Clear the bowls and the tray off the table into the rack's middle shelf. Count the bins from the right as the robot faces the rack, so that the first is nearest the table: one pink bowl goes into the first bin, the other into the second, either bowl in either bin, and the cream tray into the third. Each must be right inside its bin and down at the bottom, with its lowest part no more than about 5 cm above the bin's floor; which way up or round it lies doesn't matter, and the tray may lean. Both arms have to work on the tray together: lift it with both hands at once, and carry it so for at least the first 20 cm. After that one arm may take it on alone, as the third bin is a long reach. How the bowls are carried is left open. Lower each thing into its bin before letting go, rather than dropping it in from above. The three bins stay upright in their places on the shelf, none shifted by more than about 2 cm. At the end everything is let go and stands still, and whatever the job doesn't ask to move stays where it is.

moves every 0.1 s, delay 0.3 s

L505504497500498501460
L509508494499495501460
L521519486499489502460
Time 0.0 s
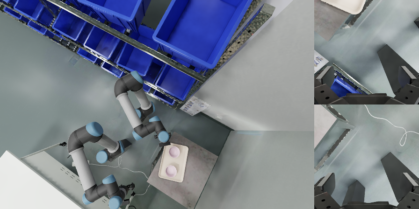C579 R436802138503600498402503482085 L511805239500600500402500482085

L531528479498484504490
L546542469497476506470
L557554462496470507485
L568563455495465508500
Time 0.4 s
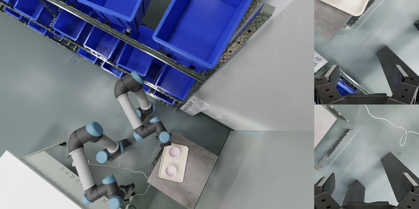C579 R436802138503600498402503482085 L513806237500600499402499478063

L575569451495461509500
L578571450494460509500
L579572449494459510500
L572566454495463509500
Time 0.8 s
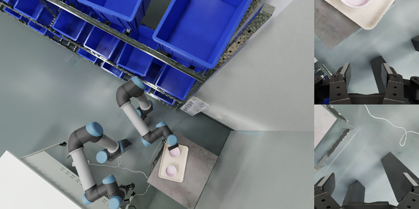C579 R436802138503600498402503482085 L526818228495600495410493457041

L565560459495466508500
L551548468497474507500
L539537476497480505500
L525525485498487504500
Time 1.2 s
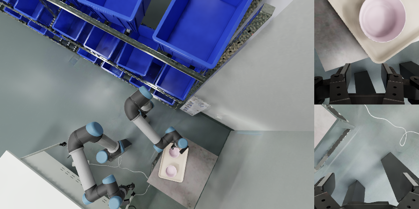C579 R436802138503600498402503482085 L544834216490599488430485431041

L515515491499492502500
L508509496500495501500
L504505498
L502503500
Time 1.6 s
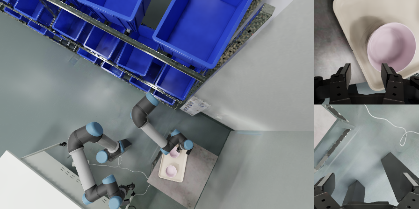C579 R436802138503600498402503482085 L555843209489598483444480419041

L501502501
L500502501
hold
hold
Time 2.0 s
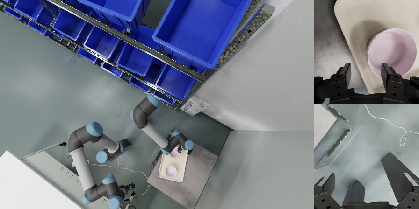C579 R436802138503600498402503482085 L556844208489598483447479418041

hold
L498507499
L496514498
L493530495
L489544492500501501500
L487556489
L486563488
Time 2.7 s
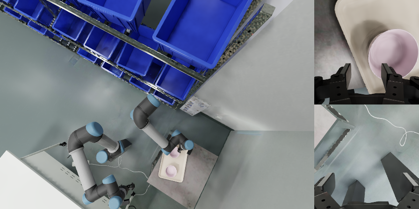C579 R436802138503600498402503482085 L556846208489598483447479417041

L487559489
L489552490
L491538492
L493527494
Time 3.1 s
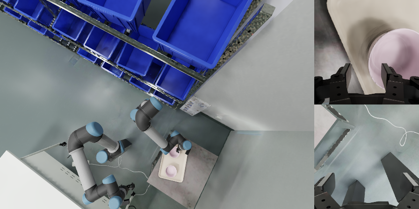C579 R436802138503600498402503482085 L554858206489598483447479418041

L495517496
L496510497
L496505498500501500460
L497503498500501500460
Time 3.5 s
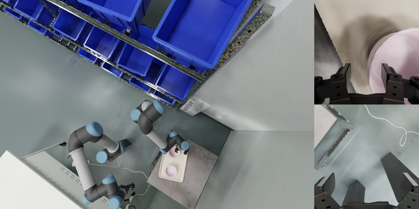C579 R436802138503600498402503482085 L553868204488598483447479418041

L497502499500501500460
L497501499
L498501499500500500473
L499500500500500500488
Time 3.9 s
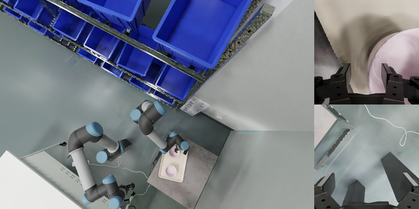C579 R436802138503600498402503482085 L552870204488598483447479418034

L499499500
hold
hold
hold
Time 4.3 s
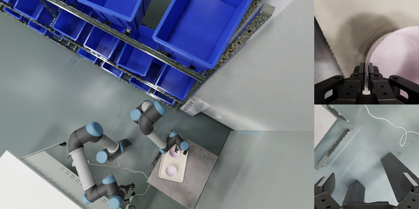C579 R436802138503600498402503482085 L552870203488598483447479418004

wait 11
L500493503
L500486504
L499471510
L500457515
L500444529500496500496
L500436542500494499496
L499437562500489498496
L498442578500486498496
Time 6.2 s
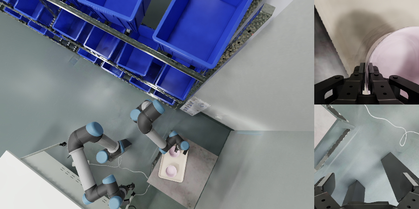C579 R436802138503600498402503482085 L551867205488598483447479418004

L497453595500482497496
L496463607501479497496
L495470615501477496496
L494475620501475496496
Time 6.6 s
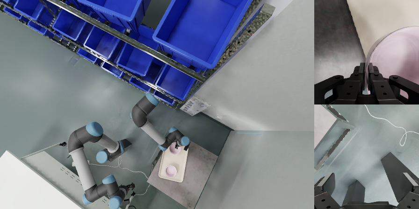C579 R436802138503600498402503482085 L550851218490598483452480414004

L494477622501474496496
L493479624501474496496
L493479624502474496496
L492479624502474496496
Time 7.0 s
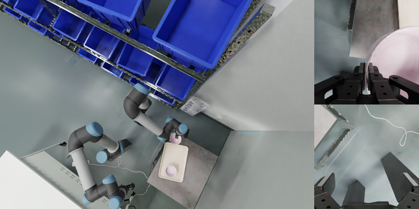C579 R436802138503600498402503482085 L550844244496598482468482407004

L492479624502475496496
L492479624502475496496
L491480624501475497496
L491480625501475497496
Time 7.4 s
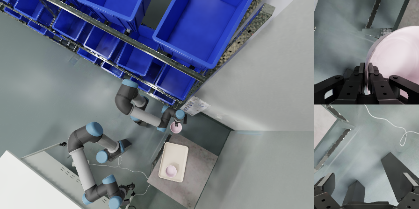C579 R436802138503600498402503482085 L549839274502599483488484402004

L491479625501474496496
L492478625502474496496
L492478625502474496496
L492478625502474496496
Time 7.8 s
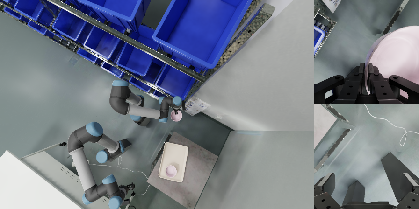C579 R436802138503600498402503482085 L547835303508599485508485401004

L492478625502475496496
L492478625502475496496
L491480625502475496496
L491481624502475496496
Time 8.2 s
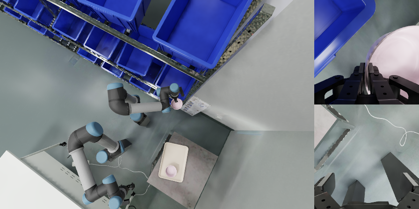C579 R436802138503600498402503482085 L546831332514598489528485405004

L493492615502477497496
L494502606501479497496
L497522589501483498496
L499538575501487498496
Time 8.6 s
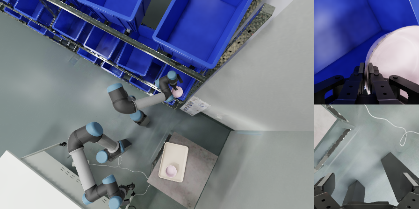C579 R436802138503600498402503482085 L545827362518598494547486413004

L502559557501491498496
L505575543501494499496
L506585532500497499496
L506591524
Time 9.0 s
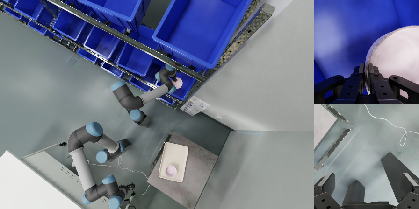C579 R436802138503600498402503482085 L544829382520598497558486420004

L505586519
L504580516
L503565513
L502551510
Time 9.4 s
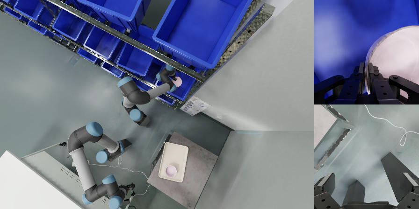C579 R436802138503600498402503482085 L546851392521598498561485422004

L501536508
L500524506
L499514504500499500537
L498507503500499500537
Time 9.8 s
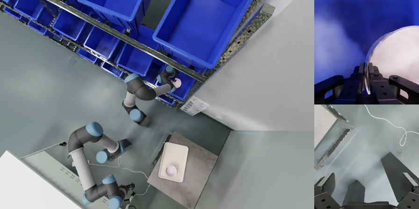C579 R436802138503600498402503482085 L548867395521598498561485422004

L498503503500499500537
L498501503500499500537
L498500503500499500526
L498500503500499500510
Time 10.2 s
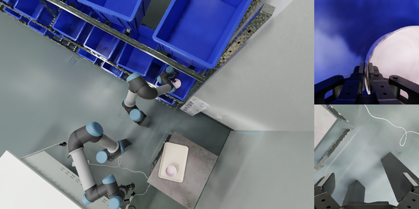C579 R436802138503600498402503482085 L548872395521598498561485422009

L499499502
hold
hold
hold
